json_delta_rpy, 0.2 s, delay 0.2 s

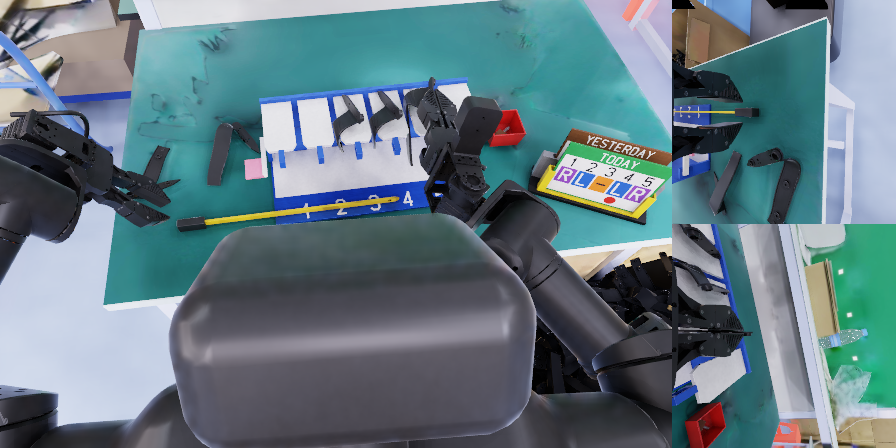R 578 -209 192, 98 -3 -19, -6 -98 -19, 3. L 458 291 75, 4 -49 -87, 100 7 0, 30. Camera 5 4 775, 50 -4 -87, -7 -100 0

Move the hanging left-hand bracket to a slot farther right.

{"right": {"position": {"x": 2.3, "y": 0.2, "z": -1.1}, "grip": 0.00}, "left": {"grip": 0.29}}
